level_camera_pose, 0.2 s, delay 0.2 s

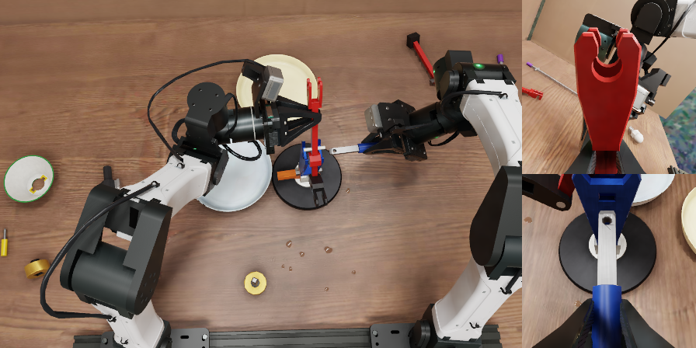R 191 777 318, -71 70 -7, -12 -2 99, 17. L 79 678 333, 99 0 13, 12 -50 -86, 12. Camera 917, -1 95 32, 100 1 0
R548694330429570493488498599017 L520669333599500513512450414012

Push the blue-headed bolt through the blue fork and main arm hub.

R545694329430571494490499599000 L519674337599501512511449414000
